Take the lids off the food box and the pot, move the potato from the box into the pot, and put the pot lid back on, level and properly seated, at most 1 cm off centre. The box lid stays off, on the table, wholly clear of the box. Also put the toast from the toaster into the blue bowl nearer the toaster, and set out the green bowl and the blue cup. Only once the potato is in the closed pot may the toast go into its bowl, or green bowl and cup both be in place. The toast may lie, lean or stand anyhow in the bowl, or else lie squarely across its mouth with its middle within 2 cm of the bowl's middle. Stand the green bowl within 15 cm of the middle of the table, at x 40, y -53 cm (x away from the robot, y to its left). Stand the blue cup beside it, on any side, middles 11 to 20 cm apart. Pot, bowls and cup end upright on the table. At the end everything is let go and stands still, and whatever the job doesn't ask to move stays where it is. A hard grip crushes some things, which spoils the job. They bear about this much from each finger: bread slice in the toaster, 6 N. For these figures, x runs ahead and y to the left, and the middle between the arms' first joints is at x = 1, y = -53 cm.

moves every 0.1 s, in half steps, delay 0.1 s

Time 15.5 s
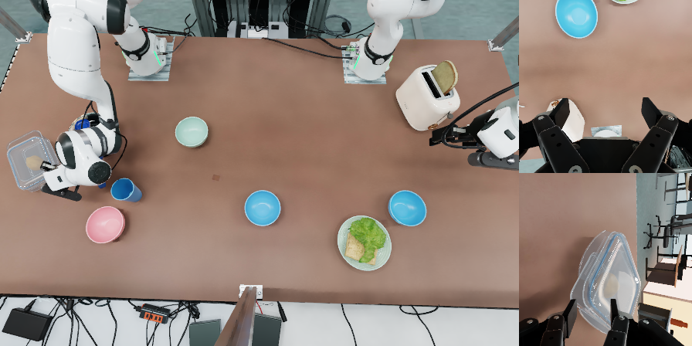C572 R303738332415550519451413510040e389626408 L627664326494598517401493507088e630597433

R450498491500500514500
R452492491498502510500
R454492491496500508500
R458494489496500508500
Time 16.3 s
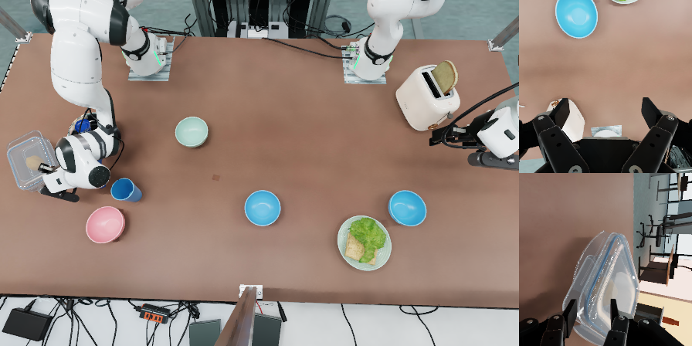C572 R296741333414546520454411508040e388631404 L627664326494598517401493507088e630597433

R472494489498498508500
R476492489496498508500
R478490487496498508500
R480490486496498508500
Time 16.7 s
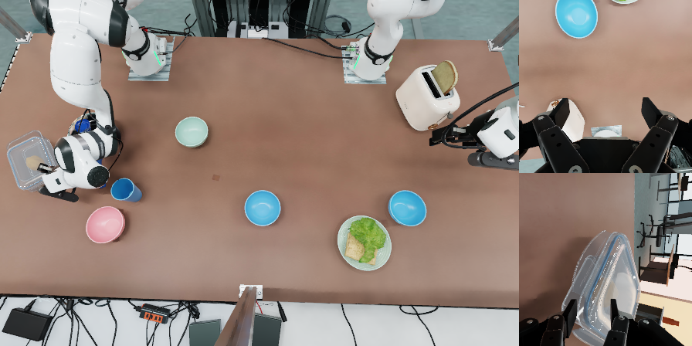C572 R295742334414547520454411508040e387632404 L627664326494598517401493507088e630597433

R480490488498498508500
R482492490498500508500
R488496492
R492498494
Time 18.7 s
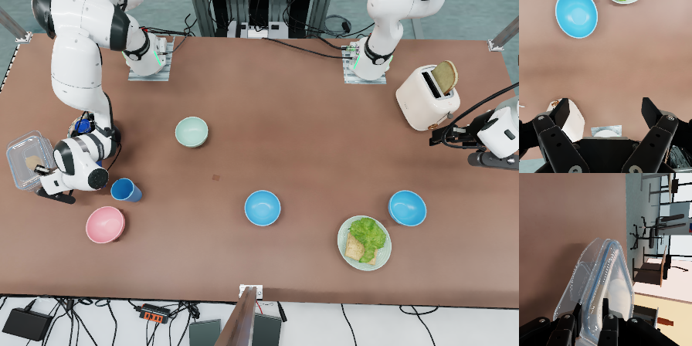C572 R292741332411542519459409509023e387634402 L627664326494598517401493507088e630597433

R504502510498500496478
R504504510498500496478
R504504510
R504504510
R504504508
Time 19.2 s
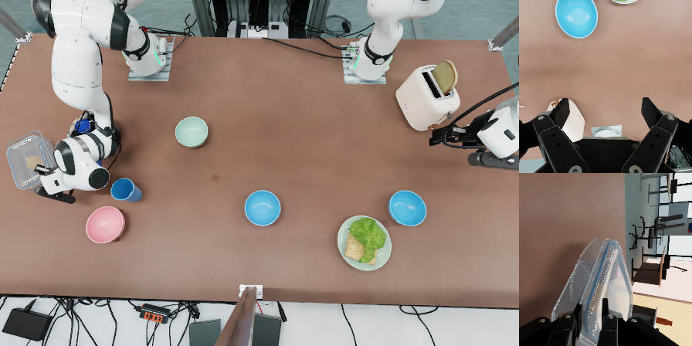C572 R292740332411542519459409509022e387633403 L627664326494598517401493507088e630597433

R504506508
R502482506
R502460506500502496490
R502438504
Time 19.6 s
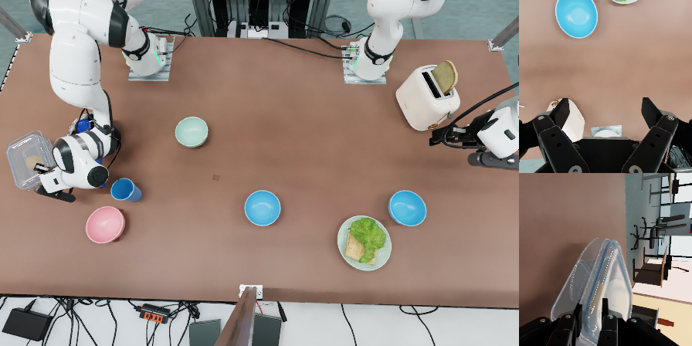C572 R293739333412543519458410509022e387631404 L627664326494598517401493507088e630597433

R502422502502504496490
R502406502504502496490
R504398500506502498480
R504380498508500500482
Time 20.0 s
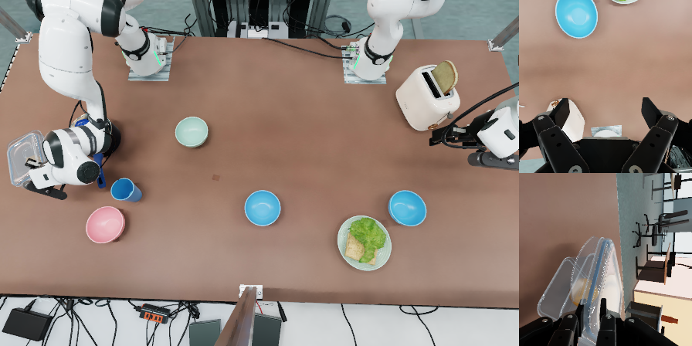C572 R292730334413545520456411512018e386625408 L627664326494598517401493507088e630597433

R504364496508500504483
R504392496508498506485
R502426496508498506487
R498456496508496506487
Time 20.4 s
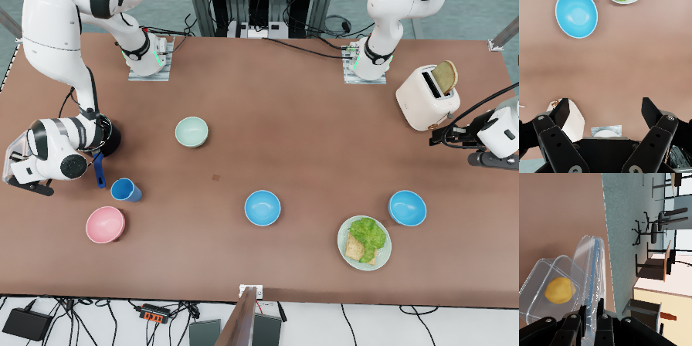C572 R294716334414547521455412513013e384617414 L627664326494598517401493507088e630597433

R492472494508498508487
R488476492508498508490
R488474488508498508490
R490474486506498508490
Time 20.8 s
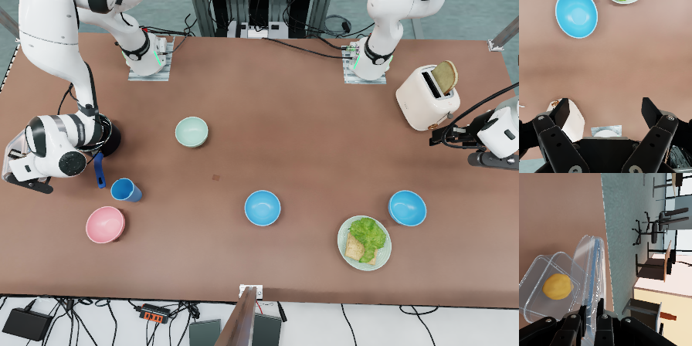C572 R294714335414546521455411512013e384615415 L627664326494598517401493507088e630597433

R494478484504498506490
R496486484
R498494488
R496500494
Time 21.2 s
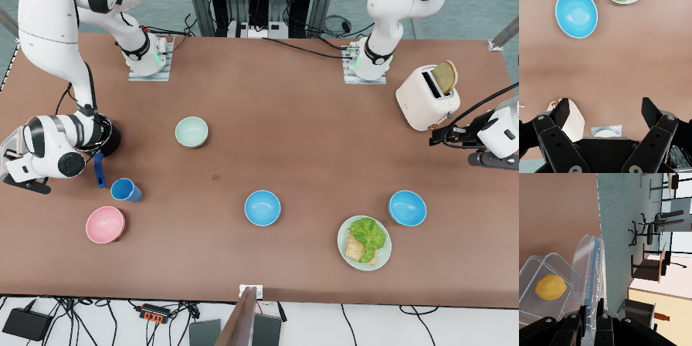C572 R293711334413544521457410509013e384615415 L627664326494598517401493507088e630597433

R496504496
R496506498
R498506498
hold
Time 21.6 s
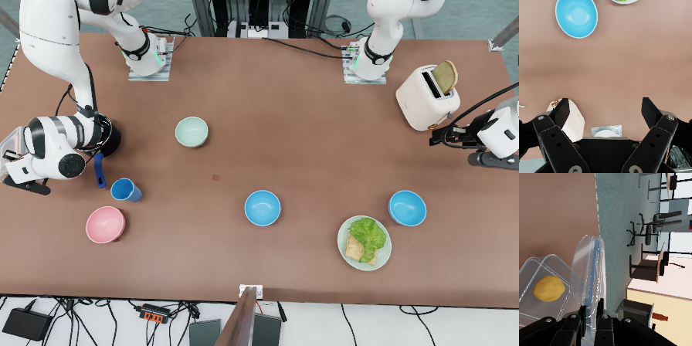C572 R293711333412543521458410509013e384616415 L627664326494598517401493507088e630597433

hold
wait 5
R530494507
R560486513
R584480516
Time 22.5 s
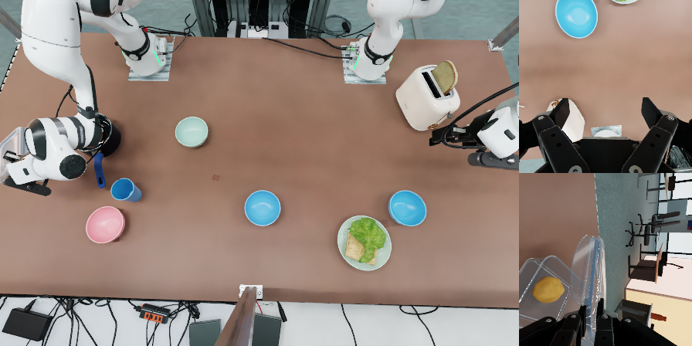C572 R293711333412542521458409508013e385616415 L627664326494598517401493507088e630597433

R603476522
R611476527498500494490
R607478533498500492490
R605482539498502492490
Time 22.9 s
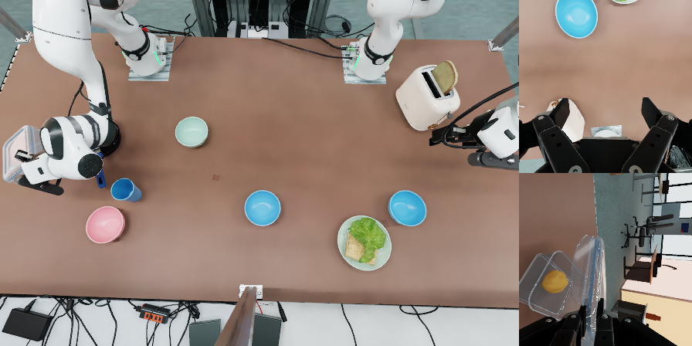C572 R306707332410540520461408507013e389615418 L627664326494598517401493507088e630597433

R603484544498502490490
R599486544498502490490
R601486542498502490490
R601484542498502492490
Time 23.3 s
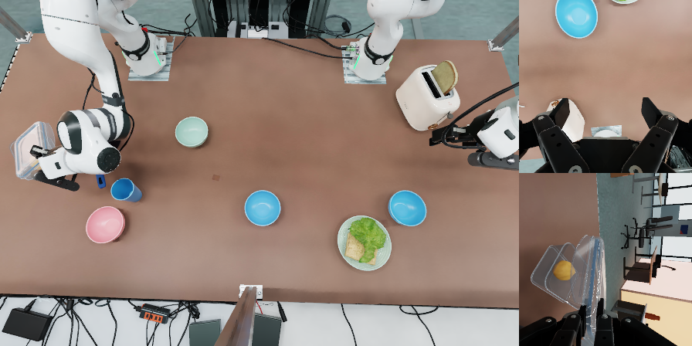C572 R320703334410540519461408507013e392611423 L627664326494598517401493507088e630597433

R601484542498502492490
R601484540498502492490
R601484540498502492490
R599482538498502492490
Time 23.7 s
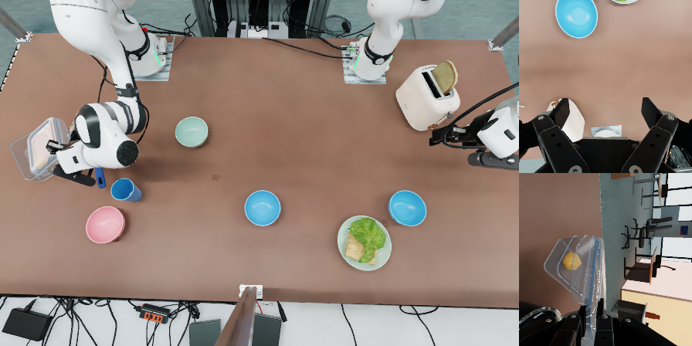C572 R334700337410540518460408507013e394609427 L627664326494598517401493507088e630597433

R599482536500502492490
R601484534500502492490
R599484532498504492490
R601490530498504494490
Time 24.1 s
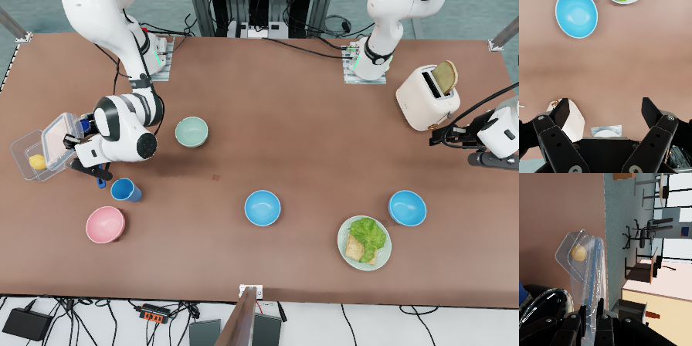C572 R348697340410541517460409506013e396608430 L627664326494598517401493507088e630597433

R603492528498502494490
R601496528498502494490
R603500528
R603502526
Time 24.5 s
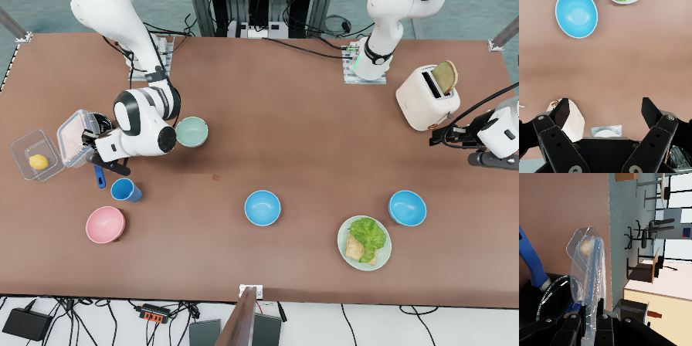C572 R362696343411542516459409506013e399608432 L627664326494598517401493507088e630597433

R601504524
R597518522
R594534518500502500490
R590544516
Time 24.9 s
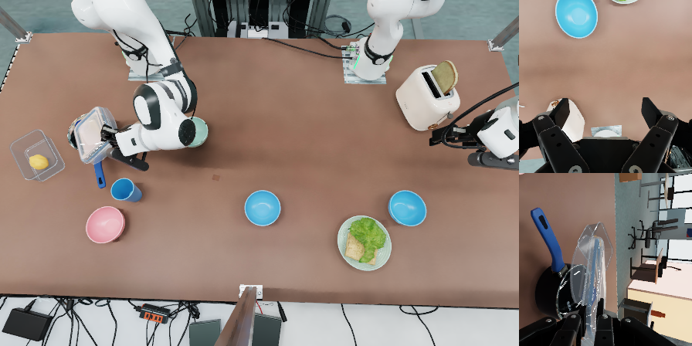C572 R376696346411544516457410507013e402609433 L627664326494598517401493507088e630597433

R586558516
R582566516
R576570514
R570576512
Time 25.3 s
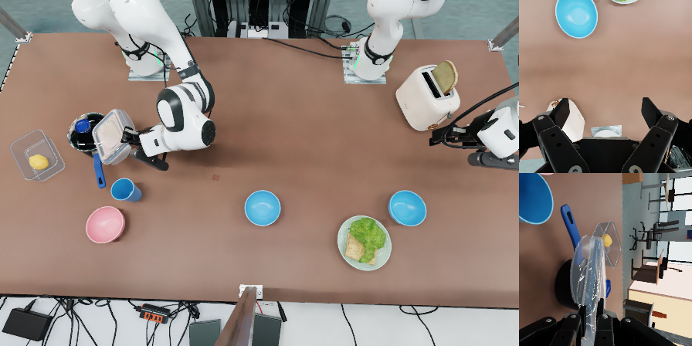C572 R388703348411543515457410506013e408614432 L627664326494598517401493507088e630597433

R564580512
R558582513
R556586511
R554590511500504502490
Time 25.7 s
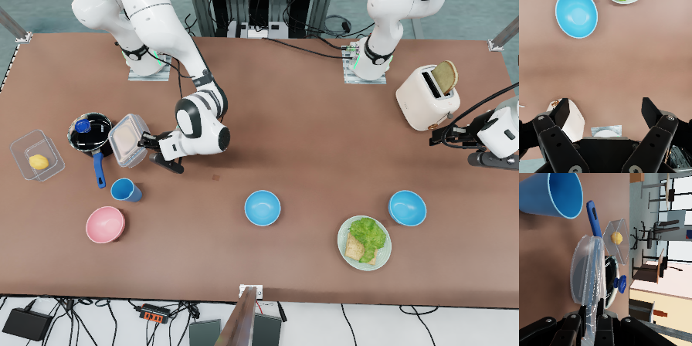C572 R396714349411543515458410506013e414621429 L627664326494598517401493507088e630597433

R552592509
R544598505502502508490
R534596503502502514490
R526590501504504518490
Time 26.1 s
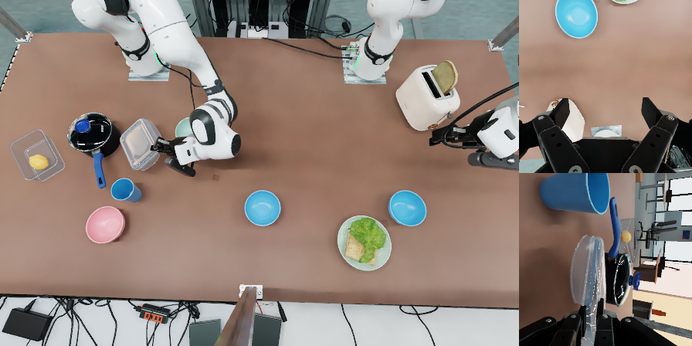C572 R402727350409540514461408505013e420630426 L627664326494598517401493507088e630597433

R520574504504506516490
R518562504502506514490
R516550504502506512490
R516540506502506510490
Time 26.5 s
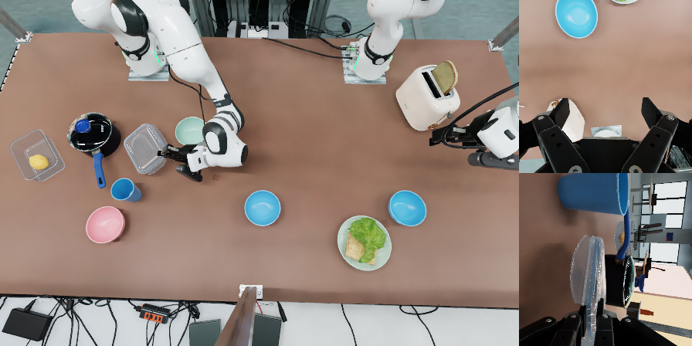C572 R404737349406530514470405503013e425643422 L627664326494598517401493507088e630597433

R514534508502508510490
R512530508502508506490
R510528508502506506490
R508528508502506506490
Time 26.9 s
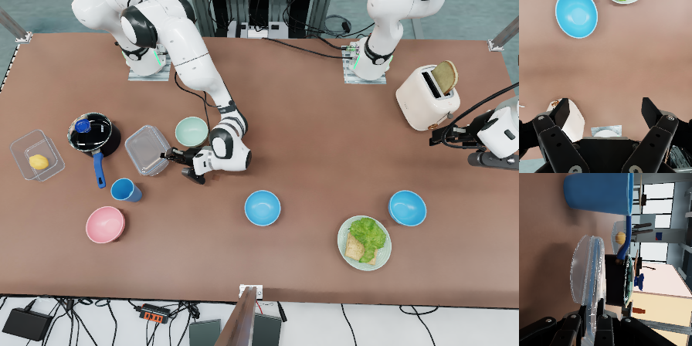C572 R405741349404524514476403503013e428652421 L627664326494598517401493507088e630597433

R508526508502506506490
R506524508502506504490
R506522508502506504490
R504516506502506502490
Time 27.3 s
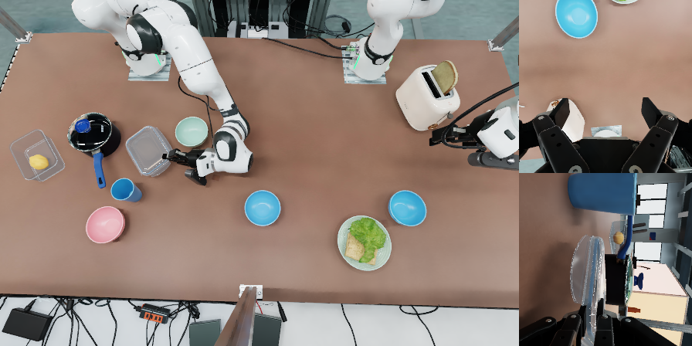C572 R406744349403521515480402502013e429657420 L627664326494598517401493507088e630597433

R502512506502506500490
R502508506502506498490
R502506508502506498490
R502506508502506498490
